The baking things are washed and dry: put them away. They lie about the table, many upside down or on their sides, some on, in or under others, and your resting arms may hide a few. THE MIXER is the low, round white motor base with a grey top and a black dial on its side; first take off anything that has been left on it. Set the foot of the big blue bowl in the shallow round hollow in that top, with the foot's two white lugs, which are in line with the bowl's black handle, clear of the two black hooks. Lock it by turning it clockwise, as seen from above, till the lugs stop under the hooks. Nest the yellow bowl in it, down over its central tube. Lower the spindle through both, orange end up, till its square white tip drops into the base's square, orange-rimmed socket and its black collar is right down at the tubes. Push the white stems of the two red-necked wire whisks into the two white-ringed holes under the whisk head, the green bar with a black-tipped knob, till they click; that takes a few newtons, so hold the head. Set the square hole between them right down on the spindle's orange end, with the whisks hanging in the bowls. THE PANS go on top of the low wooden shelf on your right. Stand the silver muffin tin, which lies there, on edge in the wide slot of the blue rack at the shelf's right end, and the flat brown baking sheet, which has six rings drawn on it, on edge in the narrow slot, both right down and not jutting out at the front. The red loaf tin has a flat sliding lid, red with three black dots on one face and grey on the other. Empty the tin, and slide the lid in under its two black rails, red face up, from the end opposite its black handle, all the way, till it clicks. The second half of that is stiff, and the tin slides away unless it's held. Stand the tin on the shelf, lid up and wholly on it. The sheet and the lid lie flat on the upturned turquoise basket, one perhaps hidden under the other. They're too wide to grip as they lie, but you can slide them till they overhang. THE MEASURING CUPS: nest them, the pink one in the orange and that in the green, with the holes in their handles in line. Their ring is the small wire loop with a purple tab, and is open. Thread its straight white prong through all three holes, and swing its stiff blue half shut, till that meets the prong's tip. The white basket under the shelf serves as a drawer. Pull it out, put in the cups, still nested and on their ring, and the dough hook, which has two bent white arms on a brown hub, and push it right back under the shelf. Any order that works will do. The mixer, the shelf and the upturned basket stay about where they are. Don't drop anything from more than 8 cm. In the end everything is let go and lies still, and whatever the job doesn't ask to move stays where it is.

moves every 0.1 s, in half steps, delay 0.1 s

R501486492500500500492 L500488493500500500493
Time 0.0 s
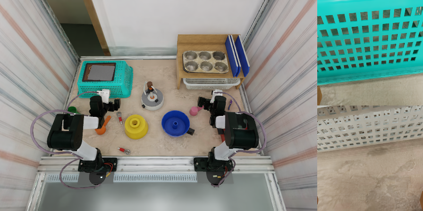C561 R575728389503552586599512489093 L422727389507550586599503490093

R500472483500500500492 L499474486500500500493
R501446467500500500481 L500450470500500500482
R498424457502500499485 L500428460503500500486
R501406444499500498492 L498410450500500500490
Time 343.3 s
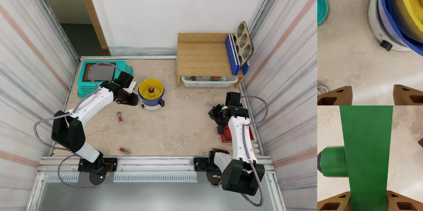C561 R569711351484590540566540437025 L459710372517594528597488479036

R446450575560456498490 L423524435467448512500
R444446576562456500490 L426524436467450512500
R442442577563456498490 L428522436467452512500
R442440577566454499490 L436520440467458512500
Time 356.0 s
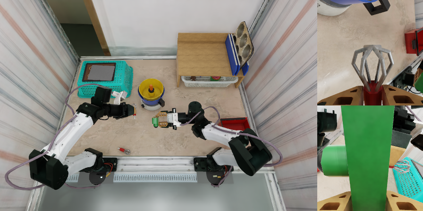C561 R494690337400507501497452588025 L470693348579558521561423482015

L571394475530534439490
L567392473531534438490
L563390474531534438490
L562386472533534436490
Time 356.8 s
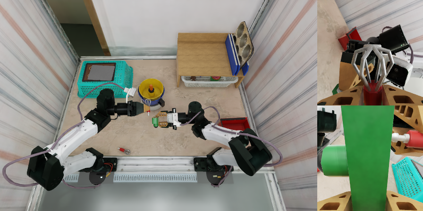C561 R494690337400507501497452588025 L490673342599512506513410459015

L526452491517510480490
L521464495515506487490
L518472497513504491490
L517474500513504491490
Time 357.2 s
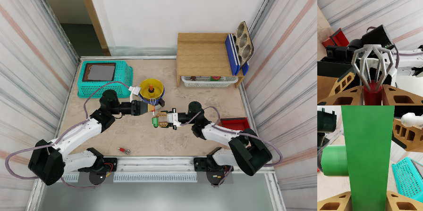C561 R494690337400507501497452588025 L493670341600507503507410456015

L518472504513502491490
L515470504513500491490
L511468505515500489490
L506464505515500489490
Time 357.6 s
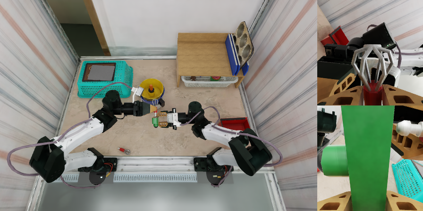C561 R494690337400507501497452588025 L495671340600507502507410457015

L504466505515500489490
L504468505513500491490
L504468502514500492490
L504472502512500493490
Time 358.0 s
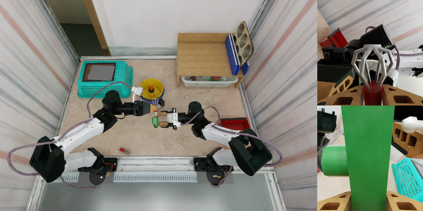C561 R494690337400507501497452588025 L496670341600505502506411456015

L504476502511502495490
L501480502509500496490
L501488502506500498490
hold
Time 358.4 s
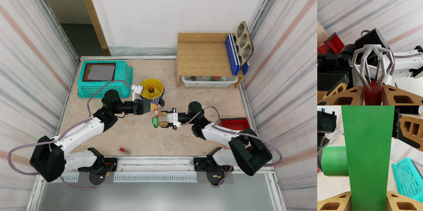C561 R494690337400507501497452588025 L496667341600503502503412452015

hold
hold
hold
hold
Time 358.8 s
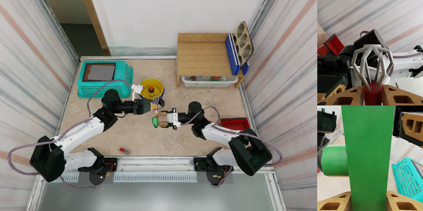C561 R494690337400507501497452588025 L496667341600502502503413451015

L494506495498504501490
L491508491498506504490
L491510487498506504490
L490512483498508504490
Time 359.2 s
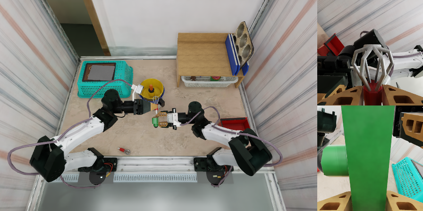C561 R494690337400507501497452588025 L496667341600502502503413450015

L490514480497508502490
L491514477495506504490
L492514479495504504490
L490516480495504504490
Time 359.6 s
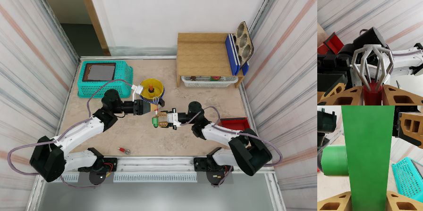C561 R494690337400507501497452588025 L496667340600502501503414449015

L491520487494504505490
L492522489494504505490
L492524489494504505490
L492524486492504506490
L493522488492504503490
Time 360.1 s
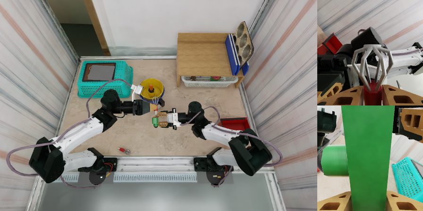C561 R494690337400507501497452588025 L496666340600502501502414449015

L495518489492502503490
L498510494
hold
hold
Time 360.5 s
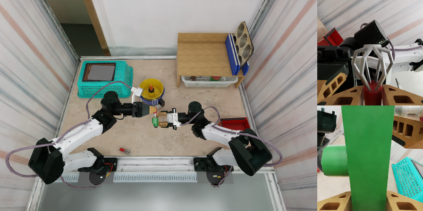C561 R494690337400507501497452588025 L495669338600504499503413451015

hold
hold
hold
L500502497
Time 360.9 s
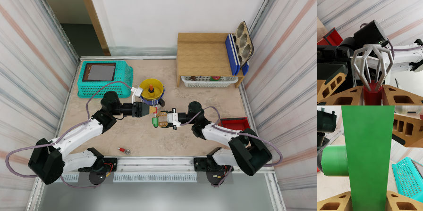C561 R494690337400507501497452588025 L495669338600504499503413452015

L499504496
L500504493
L501504492
L502504489
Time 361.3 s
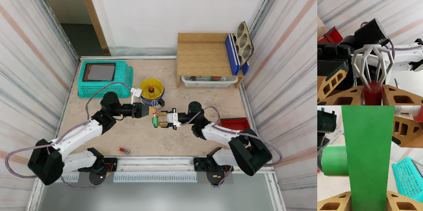C561 R494690337400507501497452588025 L495669337600504499503412452015

L502508486
L503508490
L503510488
L503508488
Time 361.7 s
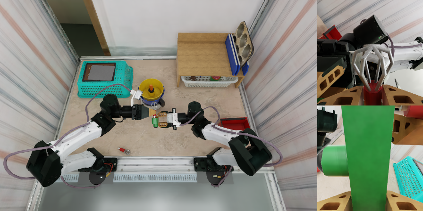C561 R494691337400508500497453588025 L494670336600504500503412452015

L505508489
L504510485
L504512482
L503510488
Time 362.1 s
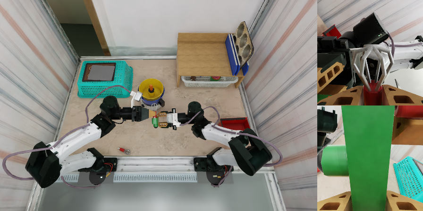C561 R494691337400508500497453588025 L495671334600504500503412452015

L503510488
L504512482
L504514482
L505516479
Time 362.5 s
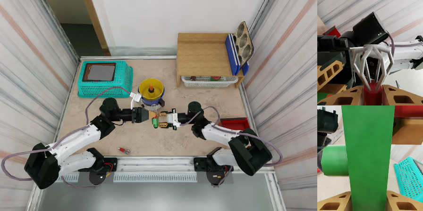C561 R494691337400508499496453588025 L494671333600503502504413451015

R500496503 L505520476500506503490
R500498503 L505520476500508503490
R501498504 L504524472498508504490
R502498506 L506526468498510504490
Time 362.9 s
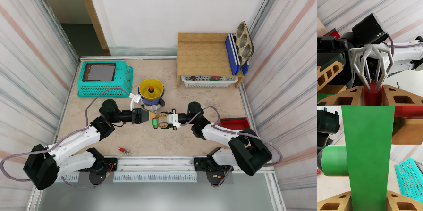C561 R494691336400508499495453588025 L494671333600502504504413450015

R501498504 L506528468496510505490
R502498506 L500500500500500500490
R500498507 L500500500
R500500507
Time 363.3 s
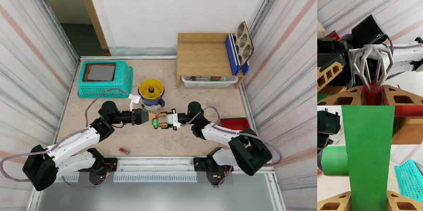C561 R493690336400507498495452587025 L494671332600501506504414449015

R502500506 L502502496
R501500504 L502502496
L501502494
L501502494
L503502498500506503490
L503500500500508503490
L505500504498510504490
L508498504498514507490
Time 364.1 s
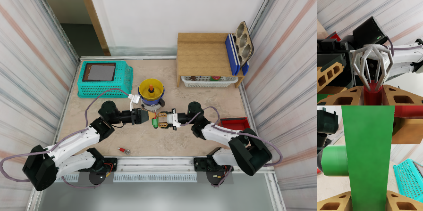C561 R493690337400507499496452588025 L494671333600501507504414449015

L508498504498516507490
R500504497 L508498504498516507490
R501504494 L508500501499514506490
R501504494 L507500500501510504490
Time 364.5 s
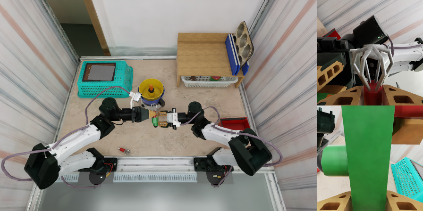C561 R494690338400506502498452588025 L494670334600503502503413451015

R501504494 L507498500502508503490
R500504493 L507498500502506503490
R501504494 L506498501502506503490
R500504493 L506498501
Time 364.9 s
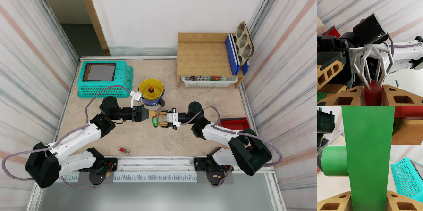C561 R494690338400506501498452588025 L495670334600504500503413451015

R500504493 L504498499
R499504496
R499504496
R499504496 L501498504
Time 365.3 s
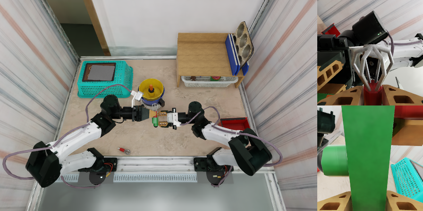C561 R494690338400506501498452588025 L495670334600505498503413451015

R499504496 L501498504
R499504496 L501498504
R500504497 L501498504
L501498504
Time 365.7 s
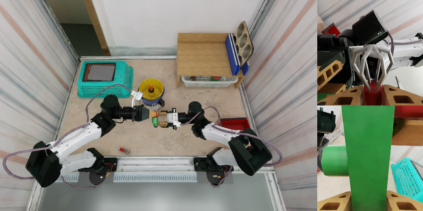C561 R494690337400507501498452588025 L495670334600505498503413451015

L501498504
L501496504
L501496504
L501496504
L500496503
L500496503
L500496503
L500496503
L498496501
L498496501
hold
L499494506
L498490511
L499490508
L498492507
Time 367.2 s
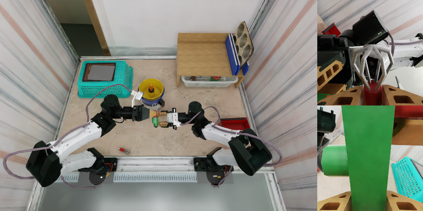C561 R494690338400507501498452588025 L495671334600505498503413451015

L498490504
L498492504
L498492504
L498492504
L499492506
L498492504
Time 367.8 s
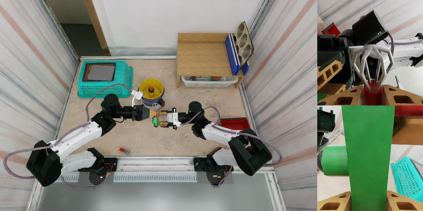C561 R494690338400507501498452588025 L495670334600505497503413451015

L498492504
L498492504
L498492504
L498492504
L500496500
L501500494502500499490
L503504490500502497490
L502506489
L502506489500502497514
L502506489
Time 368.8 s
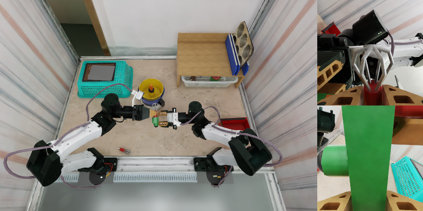C561 R494690338400507502498452588025 L495670334600505497503413452015

L503506490
L502514489497502502489
L502518489495502504489
L502518489495502504493
